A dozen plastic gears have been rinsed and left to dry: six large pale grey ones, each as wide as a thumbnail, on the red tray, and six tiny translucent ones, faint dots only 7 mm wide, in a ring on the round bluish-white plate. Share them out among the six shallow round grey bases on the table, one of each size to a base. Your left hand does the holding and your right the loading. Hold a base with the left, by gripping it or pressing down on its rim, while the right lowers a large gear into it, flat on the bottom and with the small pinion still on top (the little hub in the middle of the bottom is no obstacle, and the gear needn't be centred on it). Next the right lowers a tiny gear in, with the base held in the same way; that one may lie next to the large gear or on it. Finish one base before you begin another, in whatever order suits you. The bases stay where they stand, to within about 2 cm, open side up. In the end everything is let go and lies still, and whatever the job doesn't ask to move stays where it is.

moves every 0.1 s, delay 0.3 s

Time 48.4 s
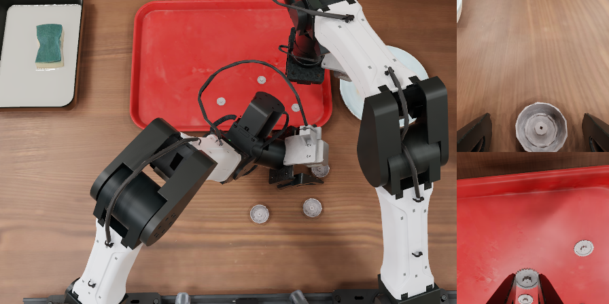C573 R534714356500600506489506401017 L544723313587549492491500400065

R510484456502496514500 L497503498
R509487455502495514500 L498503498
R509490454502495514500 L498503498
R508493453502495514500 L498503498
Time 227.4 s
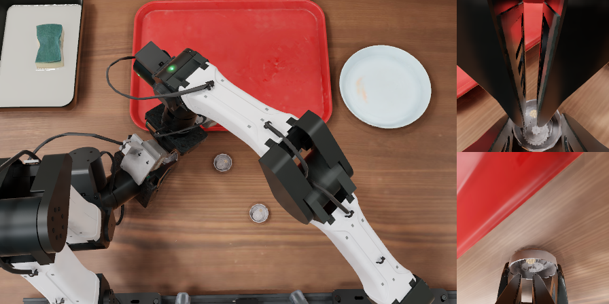C573 R468721319472592474569501428009 L469724319563546562570499429035

R545472516506499498511 L500499501501500500516
R547480512505498496500
R548483511506497496500
R547483510506497496500
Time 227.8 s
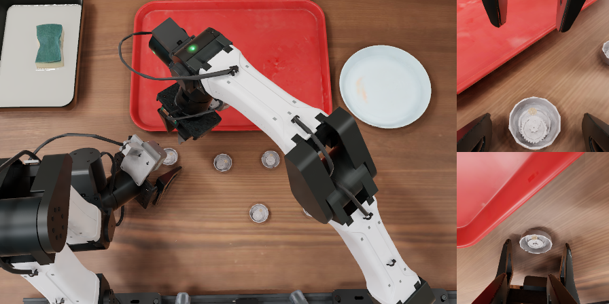C573 R476711324468593480568507427029 L469724318563547562570498429065

R548482511507497496500 L500492502
R550483511507497495500 L500484501
R549485509506498495500 L500478502
R550486509506498494500 L501472505504501499500
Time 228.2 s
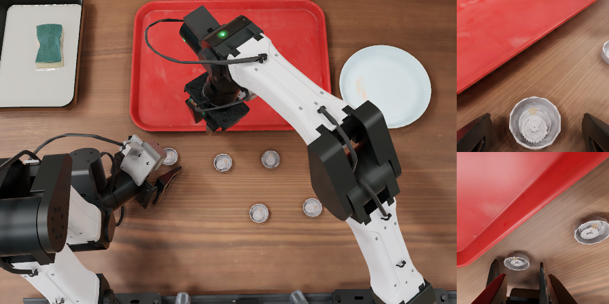C573 R489709328473594482568506427029 L469724318563547562570498429065

R551487508506498494500 L501470507505501499500
R549487507506497494500 L502470508506501499500
R550487508506497494500 L497466506507501499500
R550487508506497493500 L492463503507501499500
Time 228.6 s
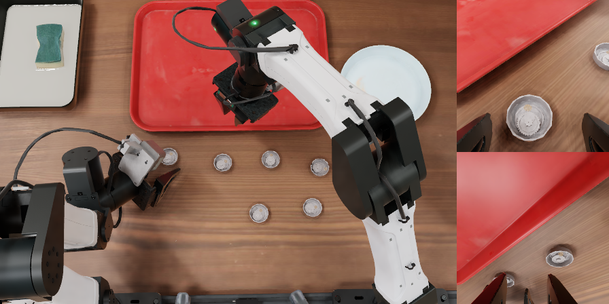C573 R502708332478596486568505427029 L468721316562550560571495430065

R549488507505497493500 L489460503509502499500
R550488506505497493500 L489461503511503499500
R551488506505497493500 L490464502511504499500
R550488506505497493500 L491467501511505499500
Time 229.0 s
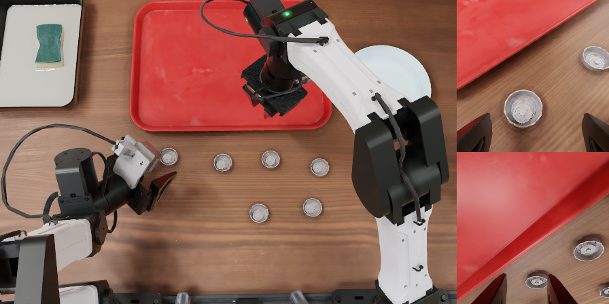C573 R516708336484598489568503427029 L467716313561553559573493432065

R550488506506497493500 L492468502511505499500
R547488504505497493500 L492469503511505499500
R542488503505497494500 L494471503511505500500
R532488502504497495500 L496473506512505500500
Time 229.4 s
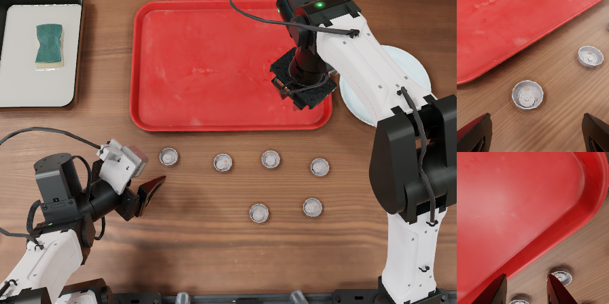C573 R529708339490599492568501427029 L462712309561553560573492433065

R527489500504497496500 L498475508511505500500
R524489500504498497500 L500478509510504499500
R524489500504498497500 L500478510509504499500
R521488500504499497500 L500479510509503499500
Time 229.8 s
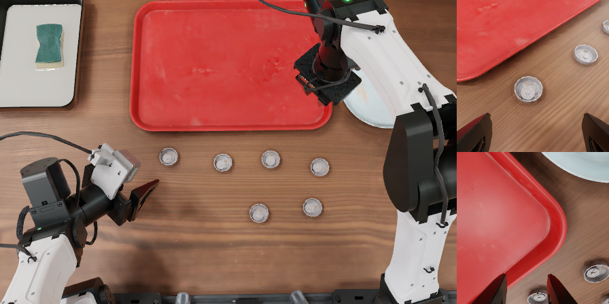C573 R540707341495600494569499427029 L460710307561552560573493432065

R518488499504498497500 L500479510509503499500
R517488499503499498500 L500480510508503499500
R517488499503499498500 L500480509508503499500
R518488499503499498500 L499480510508502499500
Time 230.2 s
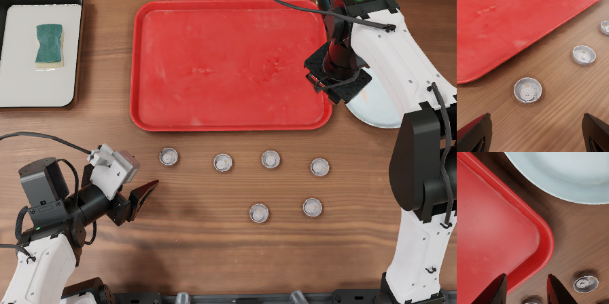C573 R544707342497600495569498428029 L460709307562551560572494431065

R517488499503499498500 L499480510508502499500
R514488498503499498500 L499480510508502499500
R511488497503499499500 L499480510508502499500
R509488497503499499500 L499480510508502499500
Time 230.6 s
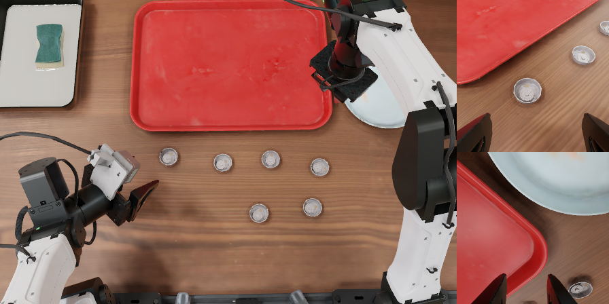C573 R548707343499600496569498428029 L460709307562551560572494431065

R508488497503499499500 L499480510508502499500
R508488497503499499500 L500483508507502499500
R508489497503499499500 L501490504504502500500
R508488497503499499500 L501495502
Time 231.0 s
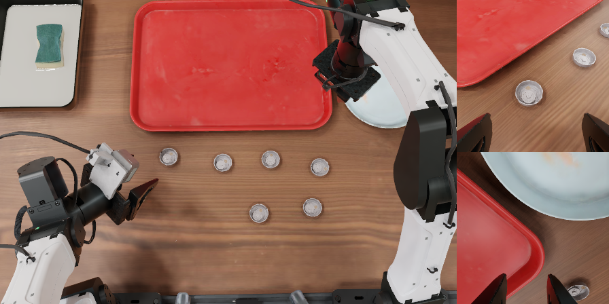C573 R549707343500600496569497428029 L460707308562549561572495430065

R508489496503499499500 L500497501
R508489496 L500498501
R508488496
R508488496
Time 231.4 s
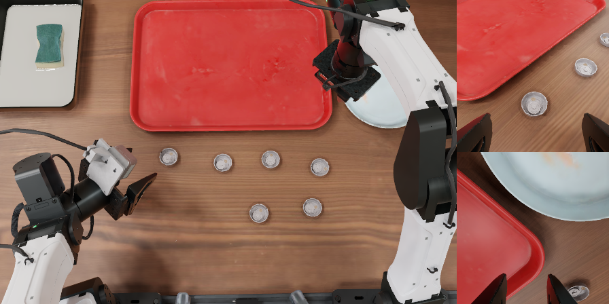C573 R549707343500600496569497428029 L460705310563546562571498429065

R507488496
R507488496
R507489496
R507489496
R507489496
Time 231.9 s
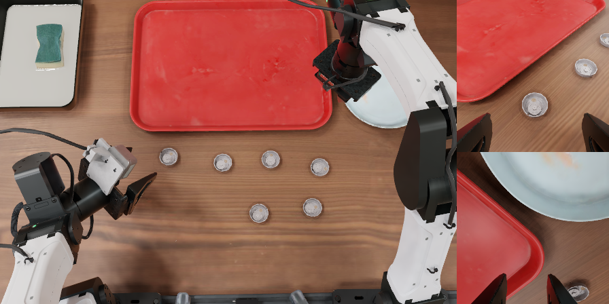C573 R549707343500600496569498428029 L460704310563546562570499429065

R507488496
R507488496
R507490498
R506493497
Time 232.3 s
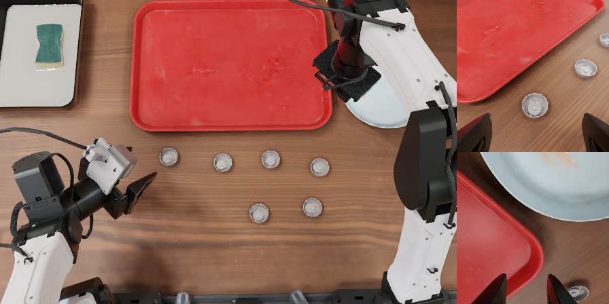C573 R549707343500600497570498428029 L460704310563546562570499429065

R506495497
R506495497
R506495497
R506495497
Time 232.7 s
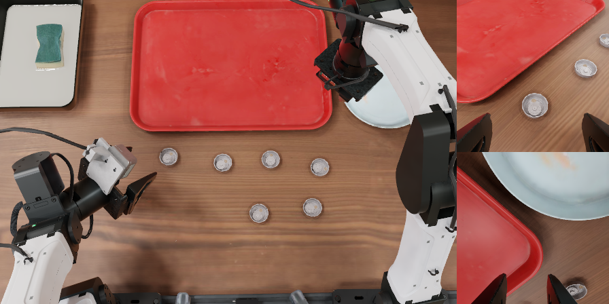C573 R549706343500600498570499428029 L460704310564546562570499429065

R506494497
R505495498
R503496499
R502498499
R501498499
R501498499
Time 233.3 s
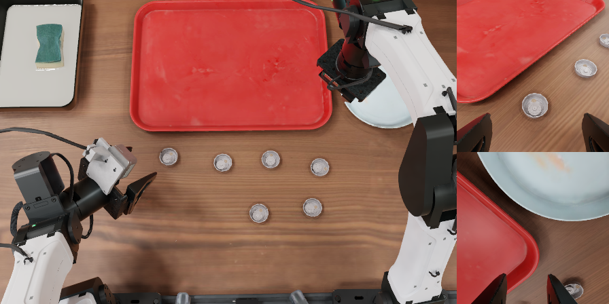C573 R550705343500600499570499428029 L460704310564546562570499429065

R501498499
R501498499
R501498499
R501498499
R501498499
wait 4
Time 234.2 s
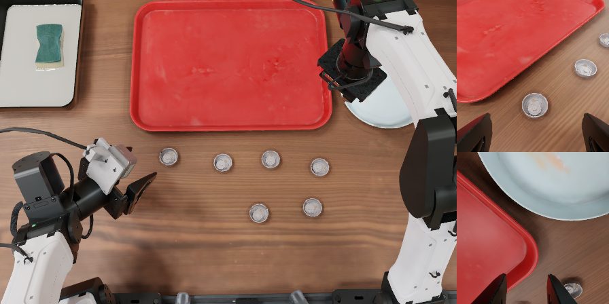C573 R550704343500600499570499429029 L460704310564546562570499429065

hold
hold
hold
hold
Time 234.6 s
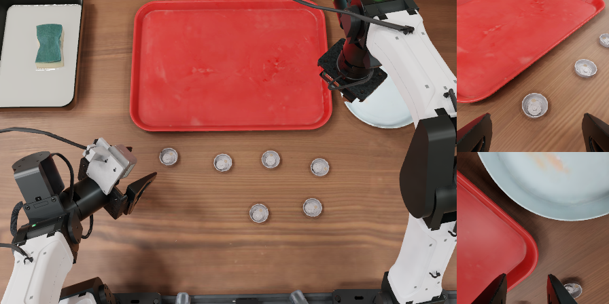C573 R551704343500600499570499429029 L460704310564546562570499429065

done
